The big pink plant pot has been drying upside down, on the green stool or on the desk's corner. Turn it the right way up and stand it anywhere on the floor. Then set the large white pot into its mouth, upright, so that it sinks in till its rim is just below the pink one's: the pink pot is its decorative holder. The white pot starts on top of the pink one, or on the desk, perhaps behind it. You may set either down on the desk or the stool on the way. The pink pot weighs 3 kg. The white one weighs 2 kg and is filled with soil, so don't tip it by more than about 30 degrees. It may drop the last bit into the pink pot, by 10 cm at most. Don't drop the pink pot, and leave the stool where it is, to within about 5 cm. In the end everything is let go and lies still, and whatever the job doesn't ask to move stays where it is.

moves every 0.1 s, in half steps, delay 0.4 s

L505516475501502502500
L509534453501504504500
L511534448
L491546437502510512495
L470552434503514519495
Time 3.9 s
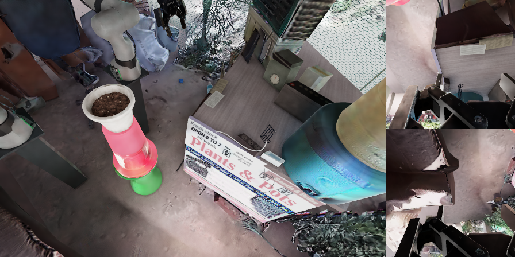C556 R365603289534588468568501573087e264561400 L496602438537588471564498577088e372560521

L457550434504518523495
L447548432504522526500
L441548434505524527500
L447538440504524526500
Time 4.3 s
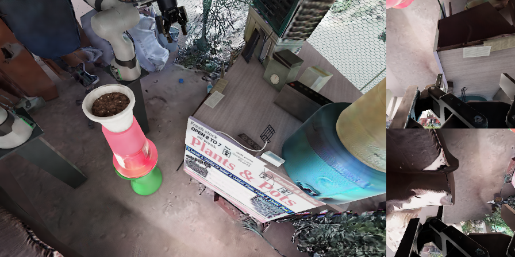C556 R365603289534588468568501573087e264561400 L496608432533590472566499575085e376556520

L445534442503526529500
L444534440503530531500
L450526448503526529500
L448526442502528530494
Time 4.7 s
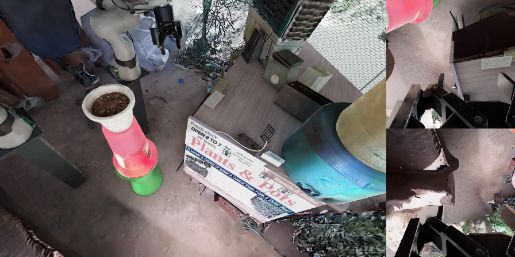C556 R365603289534588468568501573087e264561400 L489617424520594472573505569083e384551520

L442526439502530533494
L450520448501526528494
L448518445499528530500
L442516441497530534500
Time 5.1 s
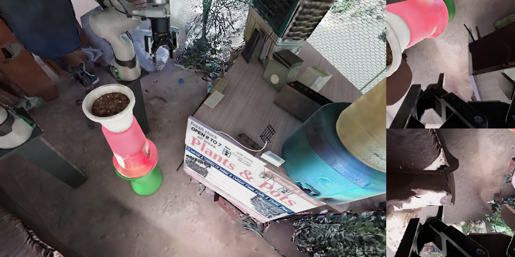C556 R365603289534588468568501573087e264561400 L481623416504596473579513560082e393547518

L454510452498526528500
L450508448498528531500
L444506443497530534500
L455502454496524527500
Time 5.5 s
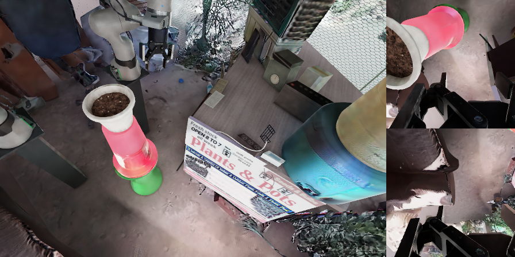C556 R365603289534588468568501573087e264561400 L472628409488596474583524550076e402542514

L457500453496524527494
L458498454495522528494
L458494457495522528494
L476498457494518521500
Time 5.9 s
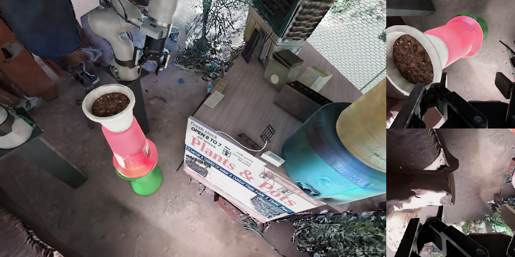C556 R365603289534588468568501573087e264561400 L464630403471593477584537539076e410539509

L491502458496512514500
L499502462496508511500
L500502466497506508500
L501500470495506507500
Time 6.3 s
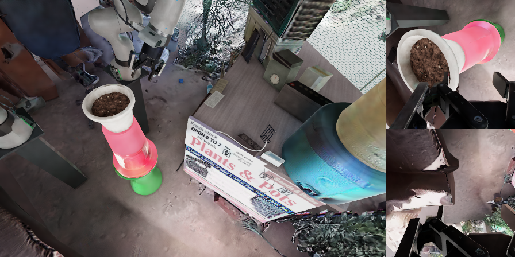C556 R365603289534588468568501573087e264561400 L458632398458588479583547531070e416537502

L501498473495506507500
L501498473495506507500
L501498473495504507500
L500496476497504505500
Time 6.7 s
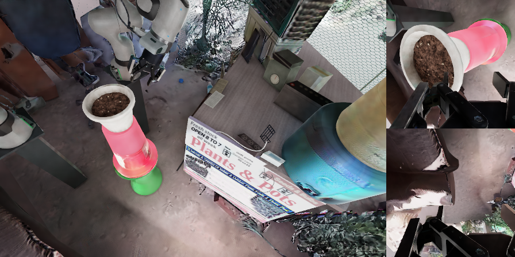C556 R365603289534588468568501573087e264561400 L457634393454587481582550529070e420535496

L500496482495504504500
L498492486495504504500
L497490487495502504500
L497490490495502504500
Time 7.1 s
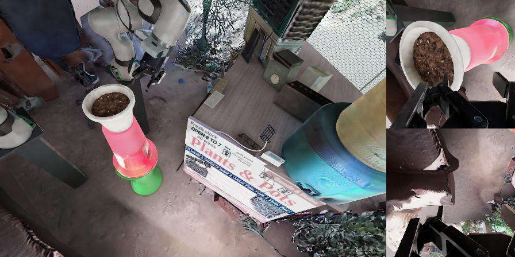C556 R365603289534588468568501573087e264561400 L458635391453586481582551528070e421535493

L497490490495502504500
L496492493495502504500
L498496494
L499498498
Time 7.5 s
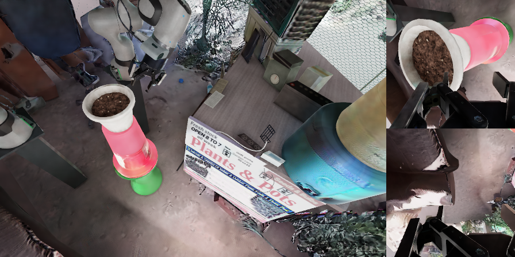C556 R365603289534588468568501573087e264561400 L458635390452586481582551527070e422535492

hold
hold
hold
hold
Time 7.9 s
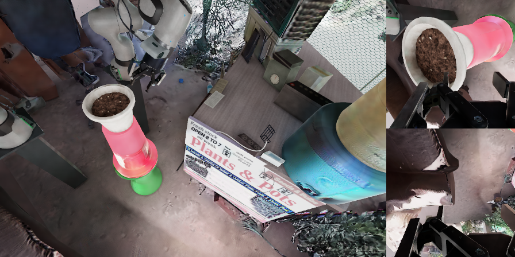C556 R365603289534588468568501573087e264561400 L458634389451585480581553526070e422535492

L488514492500500500495
L476530484500500500495
L468544478500500500493
L464556476
L465560480500500497494
L469558485
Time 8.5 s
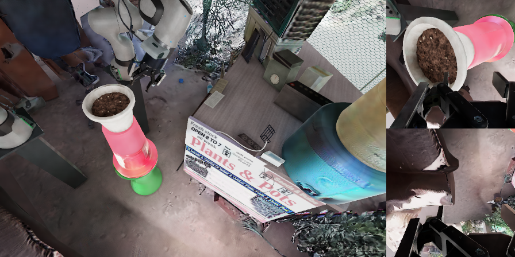C556 R365603289534588468568501573087e264561400 L457634388450584480581554525067e423535491

L472552489500500497494
L476546494
L482536497
L484532500499498496494
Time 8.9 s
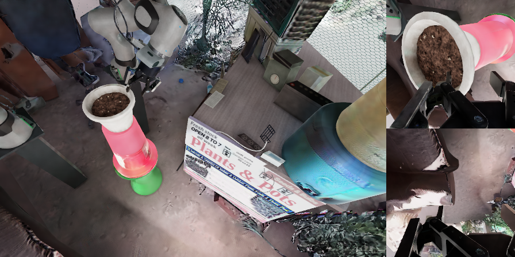C556 R365603289534588468568501573087e264561400 L452640384449584481580555525061e424535487

L487528500499498496494
L487526500498498494495
L487526500499498496494
L486526499499498496494
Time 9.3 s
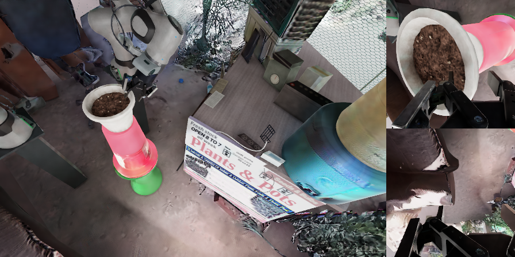C556 R365603289534588468568501573087e264561400 L449646383448584482580555525056e425535484

L486526499497498497494
L490522501
L493518504499498496495
L495514504499498496495
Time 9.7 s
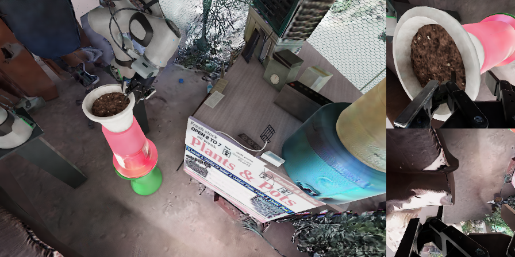C556 R365603289534588468568501573087e264561400 L448649382449584481580555525047e425535483

L495510504499498496492
L495510504
L495510504499498496460
L494508505499498496464
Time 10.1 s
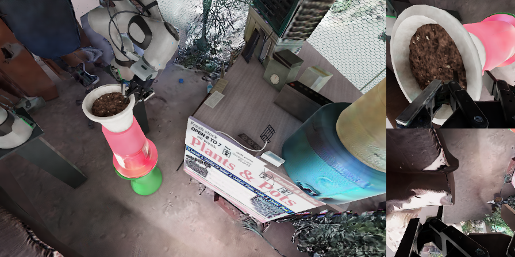C556 R365603289534588468568501573087e264561400 L446651382448584481580555525042e425535482

L495504504499500498465
L500506506500500497474
L500506506500500497474
L500506506500500497474
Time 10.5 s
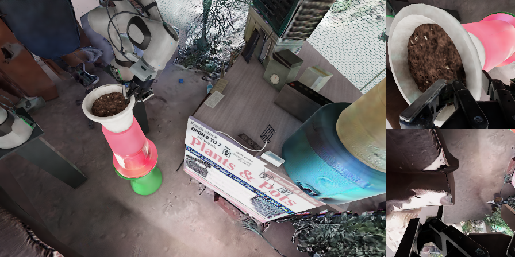C556 R365603289534588468568501573087e264561400 L446651382449584481580554525030e425535482

L500506506
L500506506
L500506506
L500506506
L500506506
L500506506
L500506506
L500506506
L500506506
L500506506
L500506506
L500506506
L500506506
L500506506
L500506506
L500506506
L500506506
L493500504502500490490
L486492502505500485490
L479484500507500478490
L471478496509498474490
L465474496511498472490
L465474496511498470490
L466476497511498470490
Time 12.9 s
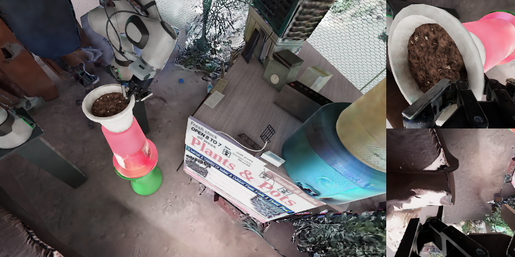C556 R365603289534588468568501573087e264561400 L446651381452585481582552525026e424535483

L467476499511498470490
L474478501509498477490
L483480504507498484490
L490486506505498490490
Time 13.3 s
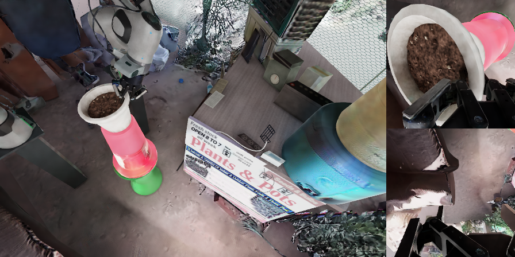C556 R365603289534588468568501573087e264561400 L442647380462591484587541527026e421535487

L494490505503498495490
L495490507
L495490507
L495490507
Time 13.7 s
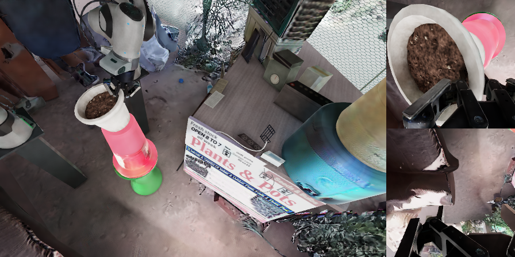C556 R365603289534588468568501573087e264561400 L438645379471595487591531528026e418535490

L495490507
L495492507
L495492507
L497494505
L500494506
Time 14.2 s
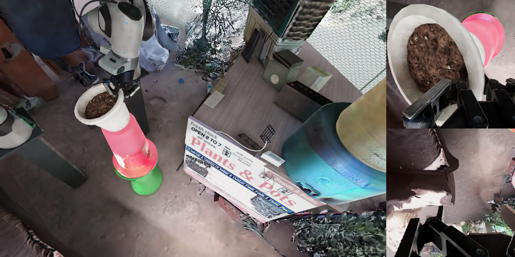C556 R365603289534588468568501573087e264561400 L438645379472595488591530528025e418535490

L500494506
L500496503
L501496502
L503496500
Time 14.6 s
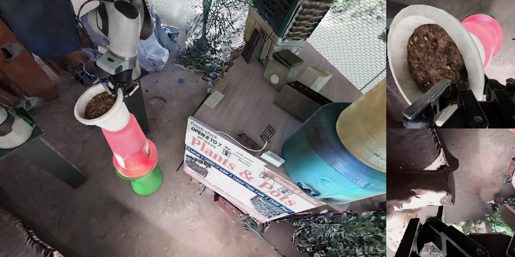C556 R365603289534588468568501573087e264561400 L438644379474596488591529529025e417535491

L503496500
L504496499
L503496497
L503496497
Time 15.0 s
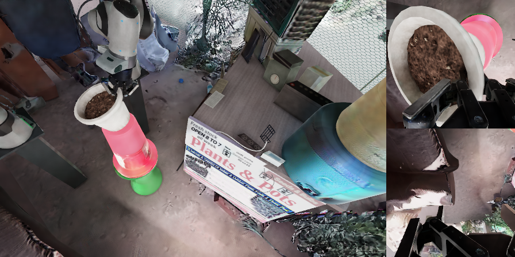C556 R365603289534588468568501573087e264561400 L437644380474596488591528529025e417535491

L503496497
L503496497
L499492496500500497490
L494486492502500493490
L494480492502500493490
L496476493500500494490
L499476493
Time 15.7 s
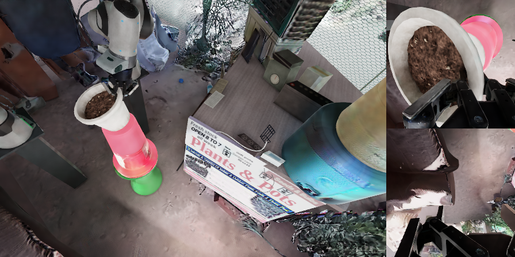C556 R365603289534588468568501573087e264561400 L437644380474596489591529529025e417535491

L503474492
L503472492
L503470492
L503466492
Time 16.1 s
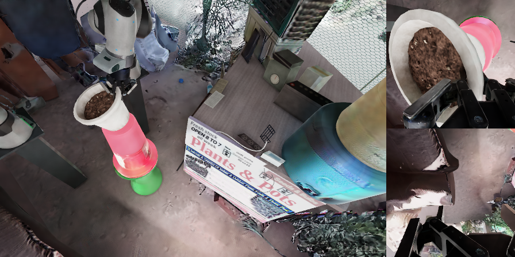C556 R365603289534588468568501573087e264561400 L436643380475596490592527529024e417535492

L502464490
L502460490
L504458489
L502456487
L502454487
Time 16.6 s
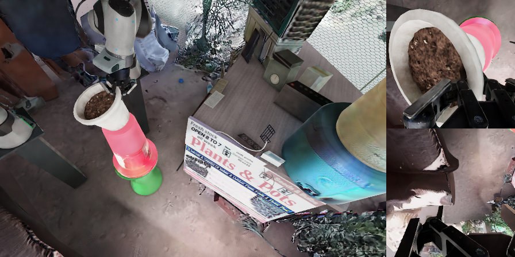C556 R365603289534588468568501573087e264561400 L436643380475596491592526530024e417535492

L503450485495500497490
L503448485493500498490
L501444483493500498490
L502442480492498499490
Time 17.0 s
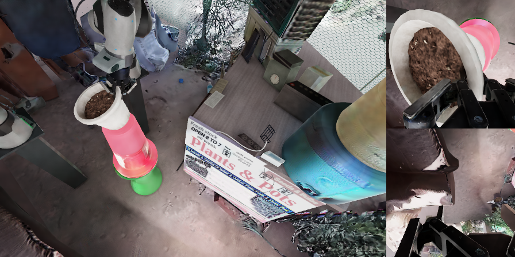C556 R365603289534588468568501573087e264561400 L436643381476597492592525530024e417535492

L502436477492498499490
L502432477490498501490
L502426475490498501490
L502422472489498499490
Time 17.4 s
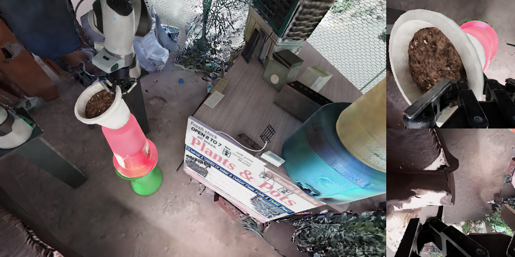C556 R365603289534588468568501573087e264561400 L436643382477597493592524530024e417535492

L504424471489498499490
L504430471487498500490
L504436471487498500490
L502440472487498500490
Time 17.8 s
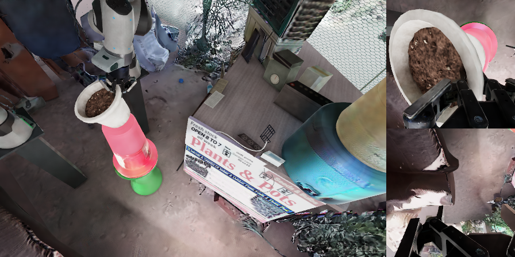C556 R365603289534588468568501573087e264561400 L436642383477597495592524530024e417535493

L502440472487498500490
L502440472487498500490
L502444475490498501490
L499458480491498502490
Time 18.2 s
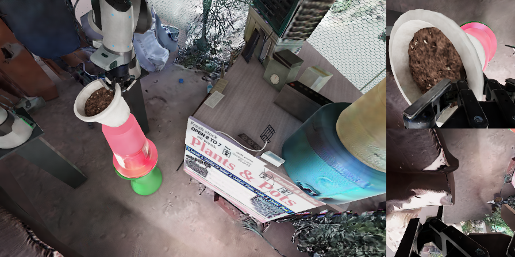C556 R365603289534588468568501573087e264561400 L436640383477597495592524530024e416535494

L495478488494498502490
L494498492
L493510498
L496516498
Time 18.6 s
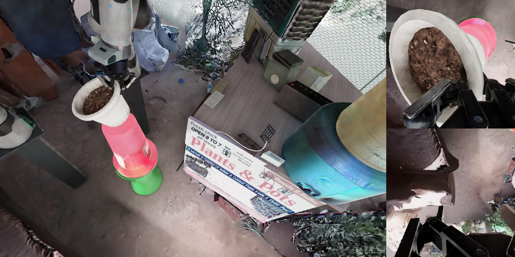C556 R365603289534588468568501573087e264561400 L437634380478597491593524529024e415535495

L499514498
L500512497
L503508495
L503504492
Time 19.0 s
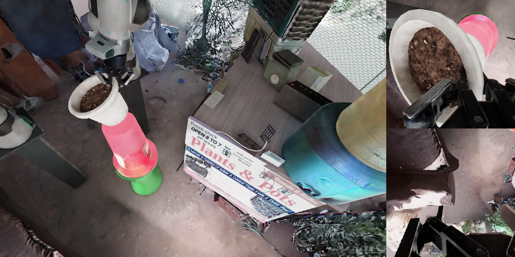C556 R365603289534588468568501573087e264561400 L436631379477597489592525529024e415536497

L503502492
L505500493
L502498496
hold
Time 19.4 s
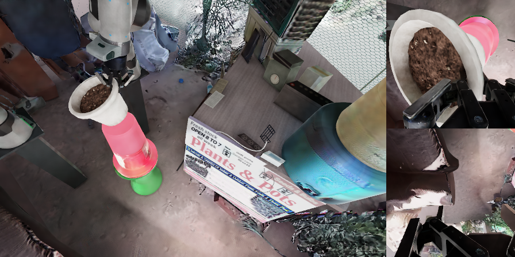C556 R365603289534588468568501573087e264561400 L436633380477597490592525530024e415535496

hold
hold
hold
hold
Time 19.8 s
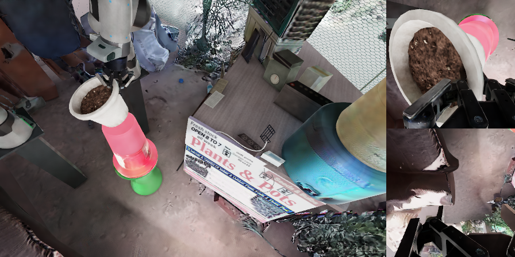C556 R365603289534588468568501573087e264561400 L436633379477597489592525530024e415535496

hold
L525494505501494502490
L549490511503488500490
L577486519503480500490
L596484526504476499490
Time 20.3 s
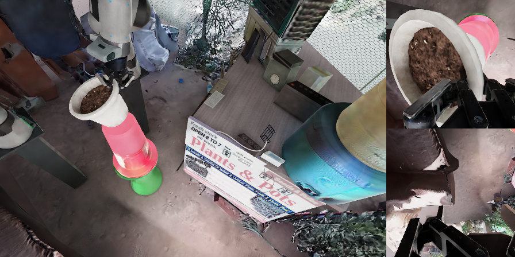C556 R365603289534588468568501573087e264561400 L436633379477597489592525529024e415535496

L590486528504478499490
L591486530506478498490
L590486531507478496490
L583488529509480495490
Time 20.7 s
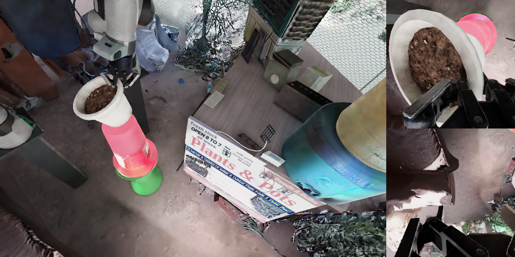C556 R365603289534588468568501573087e264561400 L442632380477596487590526534024e415535496

L588488530509478495490
L591490530509476495490
L587492528510476497490
L591492527510474497490
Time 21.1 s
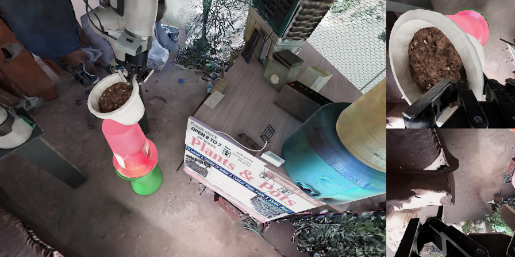C556 R365603289534588468568501573087e264561400 L455629383478596483586527544024e415535496

L594492527512474498490
L587492525512476498490
L592494524512474498490
L593494523512474498490
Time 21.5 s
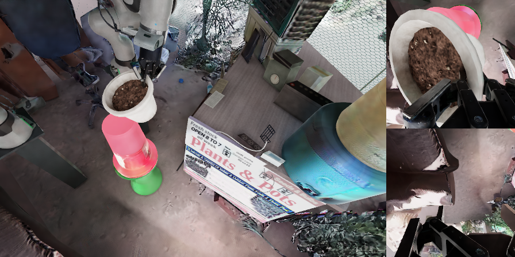C556 R365603289534588468568501573087e264561400 L468627386480596481581527553024e416535495

L586496521510476497490
L591498520512476498490
L593500520512474498490
L588500520510476499490
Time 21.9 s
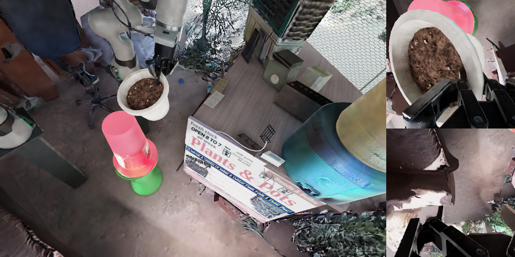C556 R365603289534588468568501573087e264561400 L481625389482596480574527562024e418535492

L592502519510474499490
L594504517510474499490
L585504514510476499490
L588506511511476501490
